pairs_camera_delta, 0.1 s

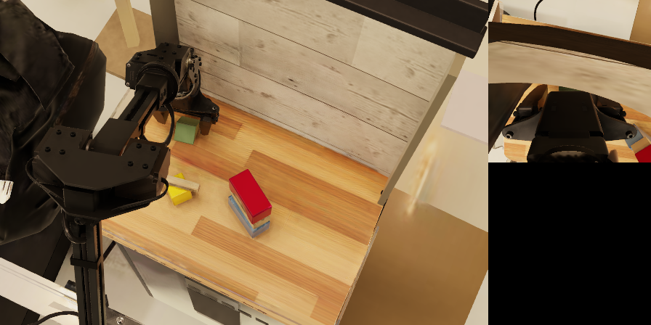R -82 -60 943, 0 37 93, 96 25 -10, 51. Camera 886, 0 -38 -92

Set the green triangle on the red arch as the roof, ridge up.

position x=+0 y=+5 z=+8 rotation rx=-0.3 ry=-0.2 rz=+0.3 grip=+1
